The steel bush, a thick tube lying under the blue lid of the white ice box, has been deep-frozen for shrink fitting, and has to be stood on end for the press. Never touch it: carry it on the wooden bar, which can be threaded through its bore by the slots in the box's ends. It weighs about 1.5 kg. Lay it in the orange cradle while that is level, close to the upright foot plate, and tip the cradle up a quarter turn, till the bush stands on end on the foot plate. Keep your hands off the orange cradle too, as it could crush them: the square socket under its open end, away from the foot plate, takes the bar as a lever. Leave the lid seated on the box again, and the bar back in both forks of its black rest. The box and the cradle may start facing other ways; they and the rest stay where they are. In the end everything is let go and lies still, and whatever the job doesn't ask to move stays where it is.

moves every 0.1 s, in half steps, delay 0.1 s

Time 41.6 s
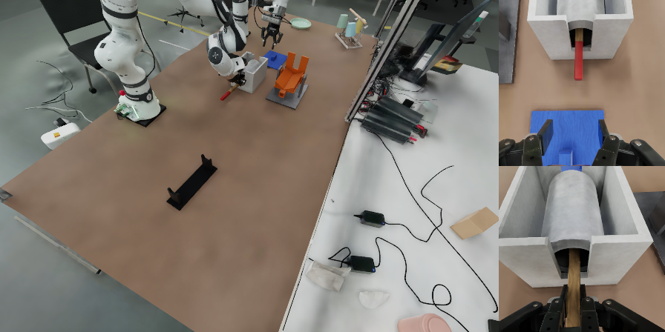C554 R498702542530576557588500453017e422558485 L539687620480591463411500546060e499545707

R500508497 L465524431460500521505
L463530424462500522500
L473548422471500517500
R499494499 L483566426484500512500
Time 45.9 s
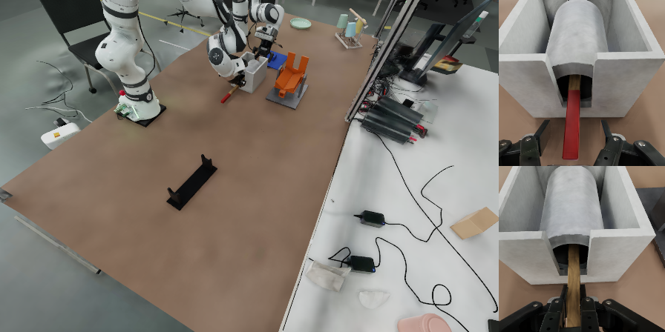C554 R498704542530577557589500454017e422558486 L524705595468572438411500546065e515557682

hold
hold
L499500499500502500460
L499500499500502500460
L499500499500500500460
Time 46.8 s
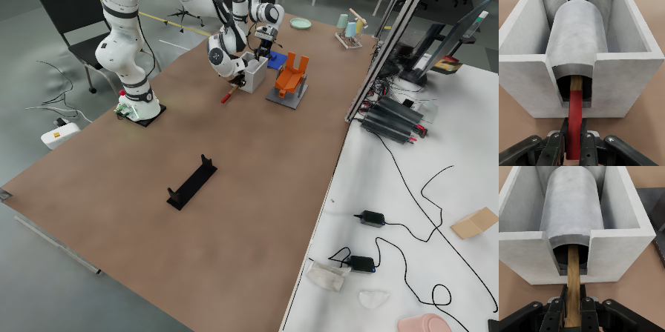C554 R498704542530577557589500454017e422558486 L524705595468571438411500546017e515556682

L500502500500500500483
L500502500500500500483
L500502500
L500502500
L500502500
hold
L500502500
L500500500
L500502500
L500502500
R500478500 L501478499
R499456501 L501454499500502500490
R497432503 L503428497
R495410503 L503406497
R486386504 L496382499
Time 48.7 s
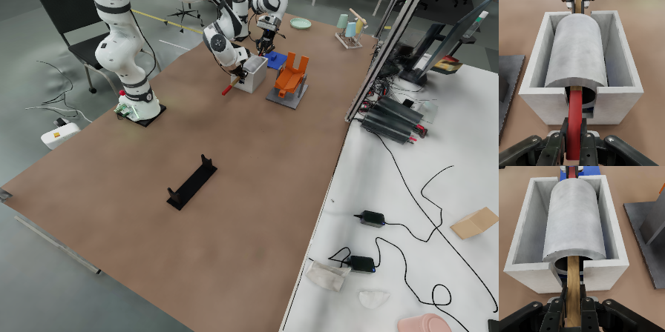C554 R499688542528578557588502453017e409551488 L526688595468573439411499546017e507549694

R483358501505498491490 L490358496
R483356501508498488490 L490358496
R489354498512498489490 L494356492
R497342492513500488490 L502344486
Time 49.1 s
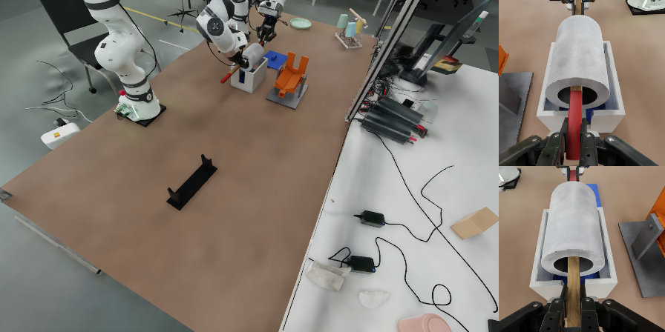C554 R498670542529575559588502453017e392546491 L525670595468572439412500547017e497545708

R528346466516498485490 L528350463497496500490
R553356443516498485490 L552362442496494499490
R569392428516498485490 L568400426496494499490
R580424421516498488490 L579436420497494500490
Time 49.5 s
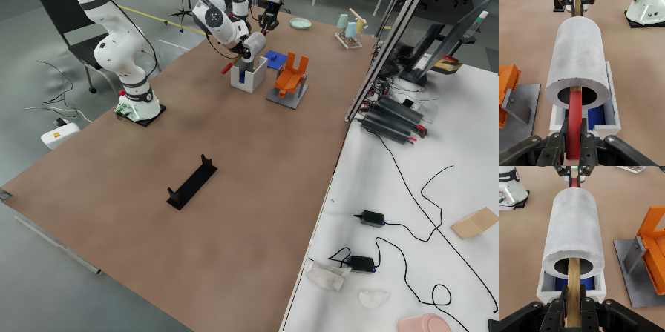C554 R501654539531569565589502455017e382544491 L527654592468572439411500546017e492544715

R583452424513498488490 L583464421499494501490
R589472427512496489490 L593484425
R596480430512496489490 L602494427
R598480435512496489490 L605494430
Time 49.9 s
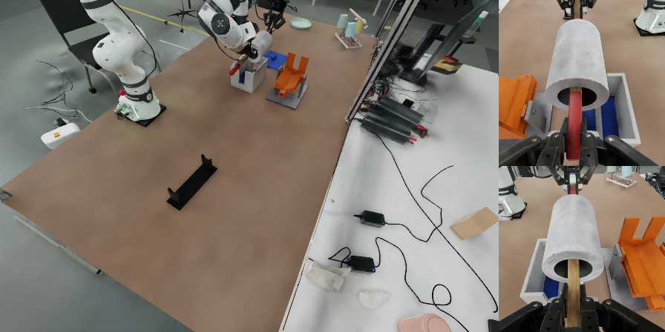C554 R510650529533564570590502456017e388545488 L535649583469571437410501544017e497545709

R605478438512498489490 L611492435
R609476444513498488490 L615492439500496500490
R603474450513498488490 L613490445
R605474451513498488490 L614490446
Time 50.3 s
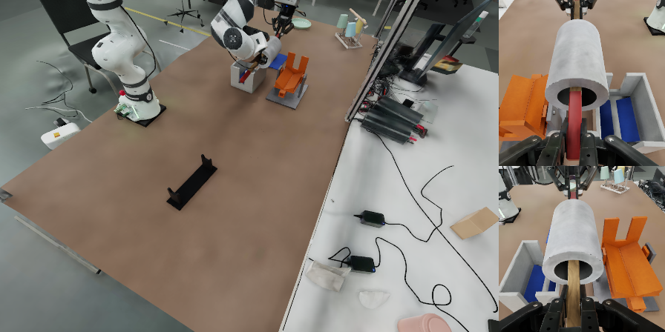C554 R523653521534559573590502457017e401548482 L547651575469571437410500544017e505547700

R606474452513498488490 L616490448
R602472454513498488490 L613490451
R598472456513498488490 L610490451
R590470459512498489490 L602488454
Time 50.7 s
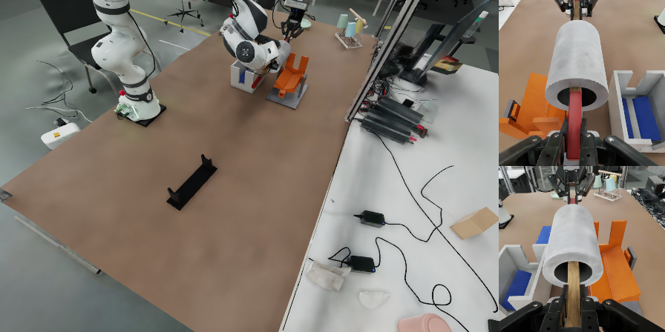C554 R536655516536554576590502457017e413553476 L560653570470571437410500543017e513551693

R579468465511498488490 L592488459
R568464469509498490490 L581486465
R552460477508498491490 L566484473
R544458480508498491490 L558482477
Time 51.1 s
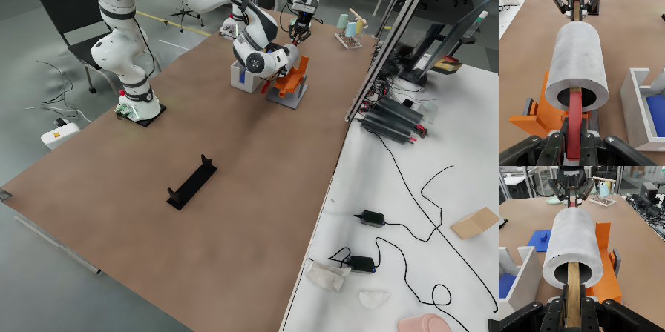C554 R546657512537550578590502456017e421558472 L569655565470571437410500544017e519555688

R537456482509498490490 L551480478
R535454485509498490490 L548478481
R532454485509498490490 L546478482
R532454485511498491490 L547480483
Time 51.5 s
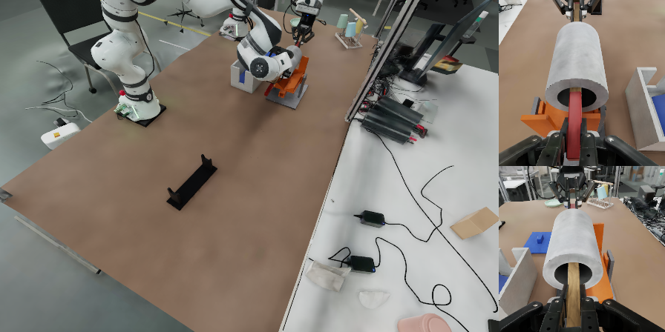C554 R550657510537548579590502457017e425561470 L574655563470571437410500544017e522557686

R533454487511498491490 L547480483
R532454488511498491490 L546482484
R525454490508500491490 L542480486
R521454492508500491490 L535480488
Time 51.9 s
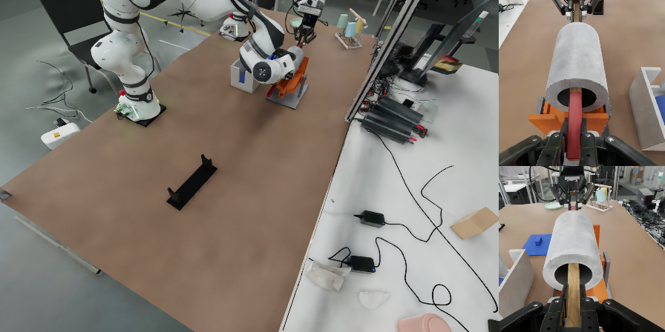C554 R552658509538546581590502457017e427563469 L576656562470571437410500543017e523559685

R515452495507500493490 L529478491
R512450495507500493490 L528478493
R512450495505500491490 L528476493
R512450495505500491490 L528476493
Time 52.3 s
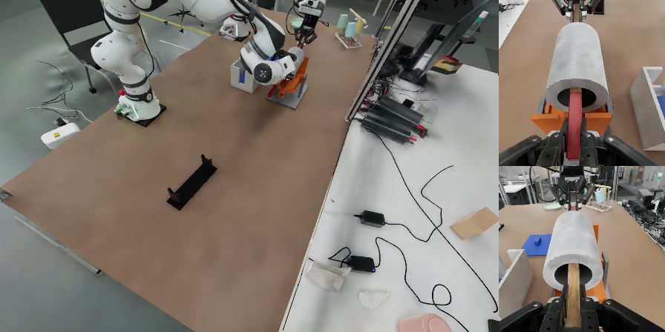C554 R553658508538546581590502457017e428563468 L577656562470571437410500544017e524559684

R511454496507500493490 L525480493
R506464500505500494490 L520490496
R499476501 L514502499
R495486503 L507510501
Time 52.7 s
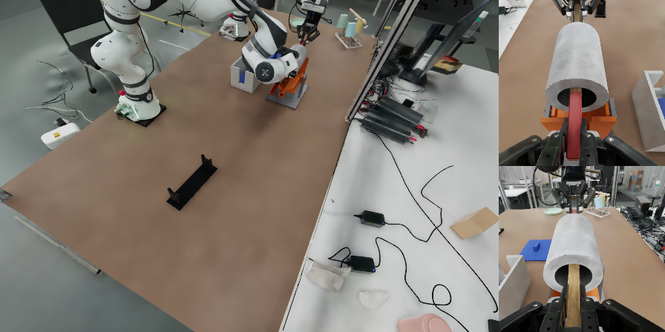C554 R555653507539543582590500457017e427563468 L579652561470571436410500543017e525559684

R492494503 L504510501
R492496503 L503508503
R490498502
R492500501
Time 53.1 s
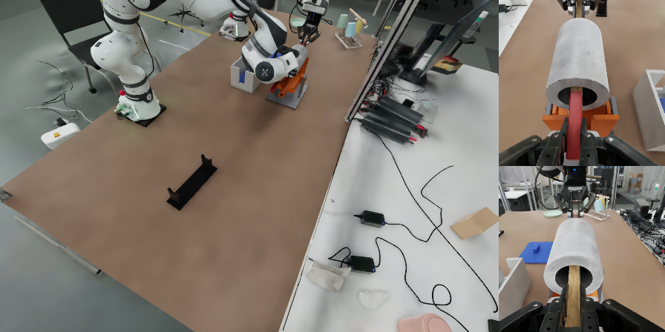C554 R555652508539542582590500457017e427563468 L580653561469571437410499543017e525560684

R494500500
R496502499
hold
R500504500
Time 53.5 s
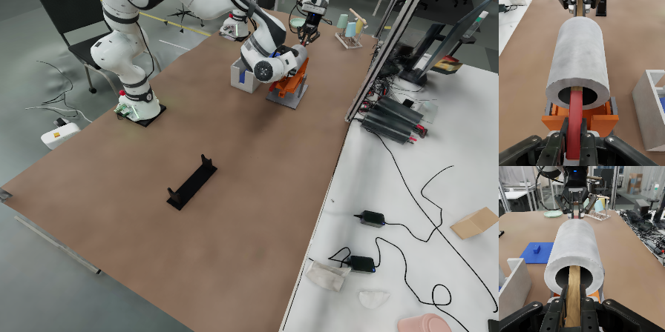C554 R554651508539542582590500457017e426562468 L580653561470571437410499543017e525560684

R500504500
R500504500
R500504500
R500506500
R503524508 L502518513
R505542518 L506536521
R510564522 L507556528
R514578523 L509570529
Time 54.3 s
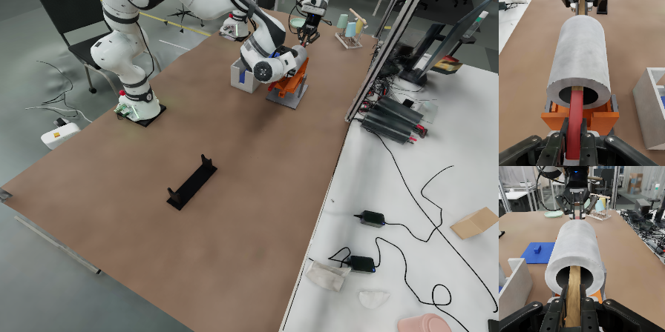C554 R554654510539542582590500457017e427563468 L580656562470572438409499542017e526560684

R515586516 L510576522
R515582508 L509572514
R516562500 L509552505
R517550496 L510540504
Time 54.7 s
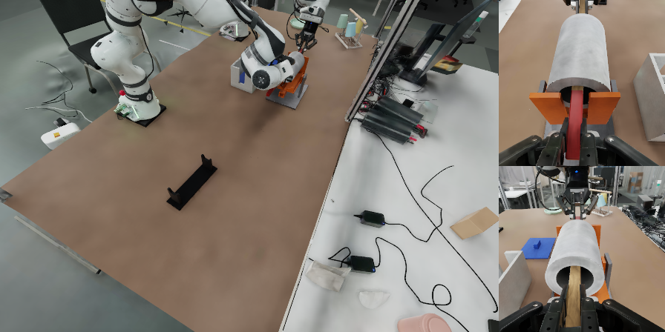C554 R553663512539541582590501457017e430566467 L580666565470573438410499543017e528562682

R520542496 L511532502
R520532496 L511520502494500498490
R518532497 L510522504
R518532497 L510522504
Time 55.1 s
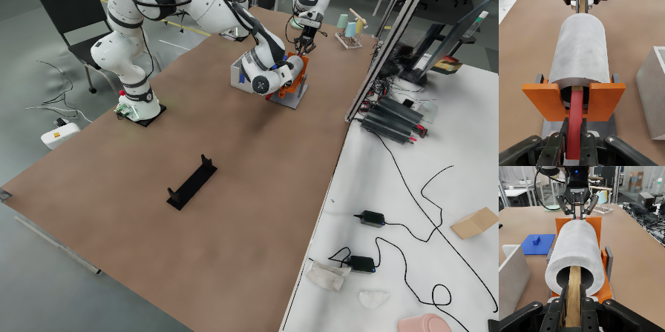C554 R553668512539541582590501457017e433568466 L580671565470573439410499543017e529564681

R518534497 L510524504
R515530498 L509520505
R515536498 L507524504
R513542498 L506528505
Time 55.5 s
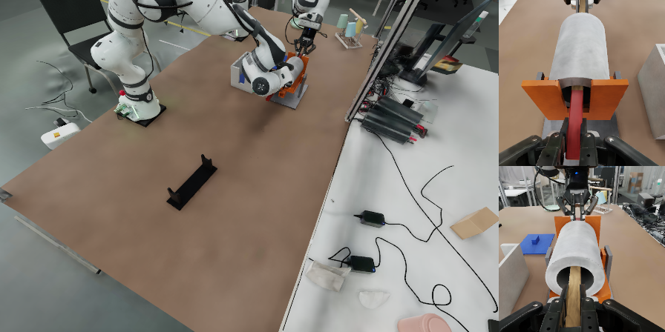C554 R554669512539541582590500457017e433569466 L580672564471573438409500542017e530564680

R513548498 L506532505
R513550498 L504532504
R510548498 L503530505
R507546498 L502528504
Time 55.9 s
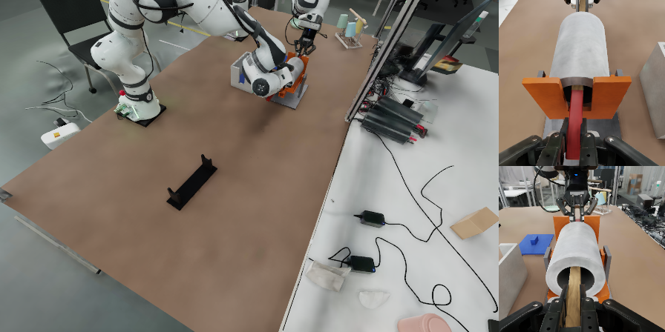C554 R555669512540540582590500457017e434570466 L581673564471573438409500542017e530565680

R507546498 L500528506
R507546498 L500528506
R507546498 L500528506
R507546498 L500528506
R507546498 L500528506
R507546498 L500528506
R507544498 L500526506
R504542498 L499524504
R504542498 L499524504
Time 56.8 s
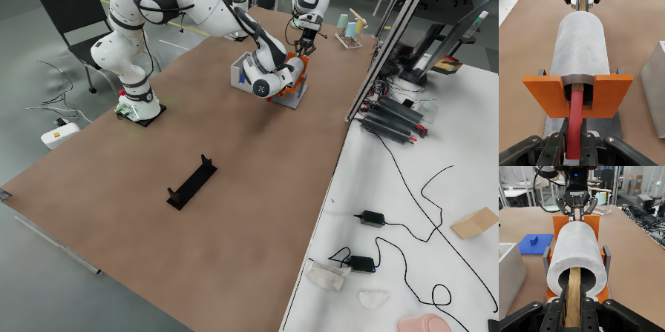C554 R555670512540540583590499457017e434570466 L581673565471573438409501542017e530565680

R503540497 L497524503
R503540497 L497524503497500503531
R503540497 L497524503497500503531
R503540497 L497524503497500503531
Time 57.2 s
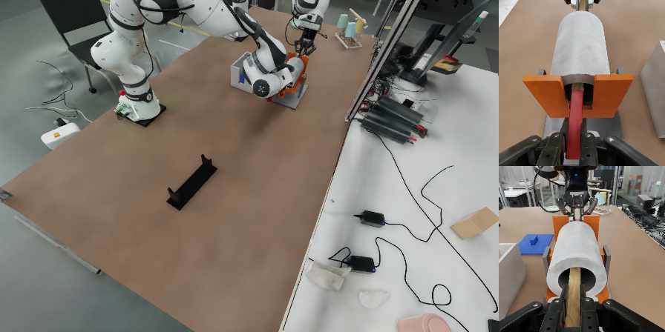C554 R555670512540540583590499457017e435571465 L582673565472573437409501542021e530565680

R503540500 L490524502497502503522
R503536503 L481522497497504503510
R506528505 L478516494
R507514507 L481508494
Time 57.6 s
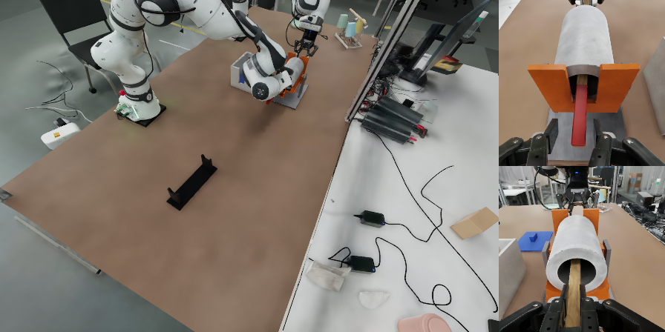C554 R555674511540541582590500457017e436572465 L583676566472572437409501541048e532566680

R506504505 L486500495
R503498503 L490494496
L494494500
R497498497 L499494501
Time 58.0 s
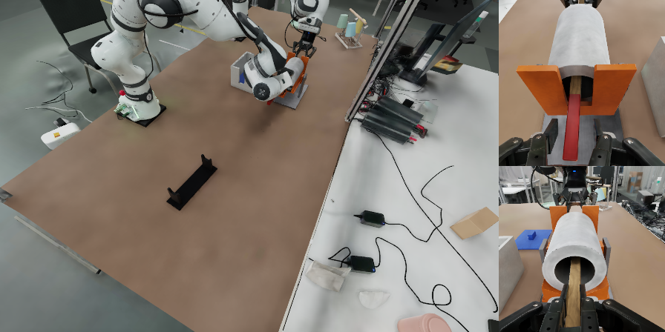C554 R556675512540541582590499457017e437573465 L581677565471572437409500542048e532566679

R496500496 L500494503
R494500498 L502494504
R494500500 L502494504
R494498500 L502494504
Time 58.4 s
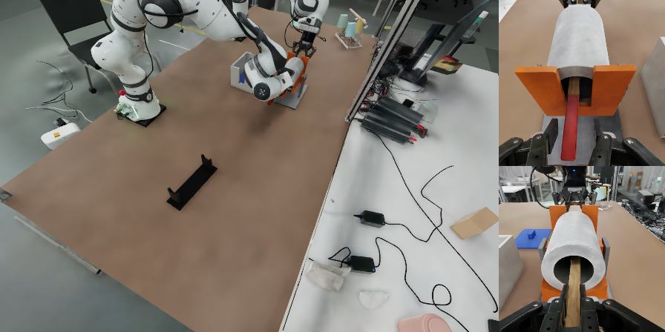C554 R556676512540542582590499457017e437573465 L581677565471572437409500542048e532566679

R496498502 L502494504
R483498474 L502466507
R470498447 L504438511
R471496448 L504442511
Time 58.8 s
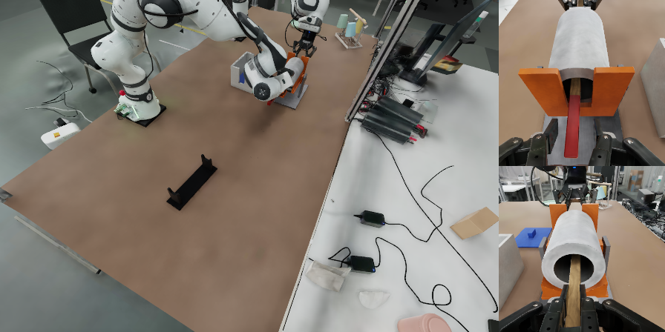C554 R556676510539543581590499457017e437573465 L581675565470571436410501543048e531565680

R461490436 L502432513
R453488429504498498490 L500428516
R447488418 L497422519507500501500
R454488435505498497490 L497440519507500501500
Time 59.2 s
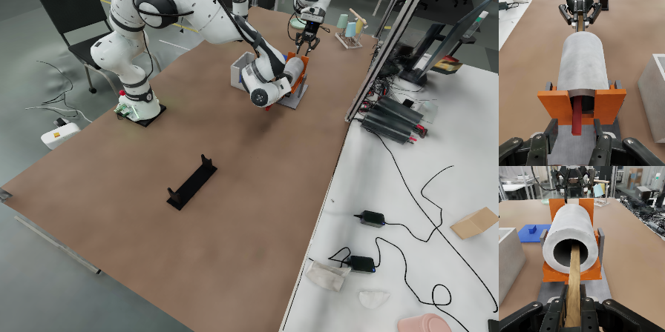C554 R553677500539543581590500457017e435572462 L582663565470569434410502543048e528562683

R451490435504498496490 L496438510508498499510
R449490434504498496490 L493436502508498499510
R446490428504496496490 L491428495508498499509
R454488443504496496490 L493442493507498501500
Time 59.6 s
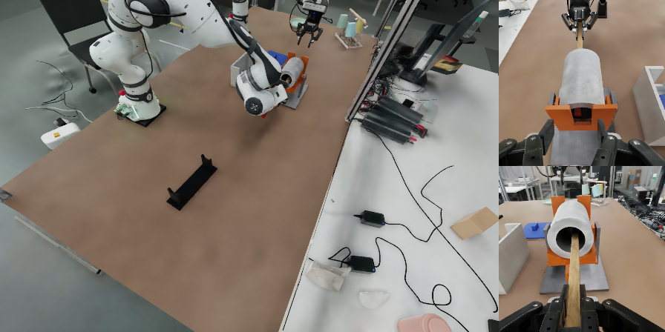C554 R547677489539542582590501456017e433571458 L582651565470569434410502543058e525558687

R452488439504498493490 L491440484507498501508
R452488436504498493490 L489440477507498501508
R446490428502496494490 L488434468506500500508
R454488443502496494490 L491448471
